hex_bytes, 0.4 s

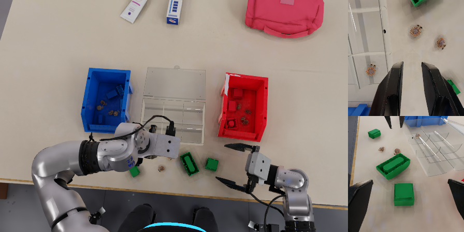R 131 699 96, -90 31 30, 31 -2 95, 82. L -49 709 129, 27 96 2, -15 6 -99, 20. Camera 767, 0 95 30, 100 0 0

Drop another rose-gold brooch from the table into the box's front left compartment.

8008008008008008000008209078A479E872769BED
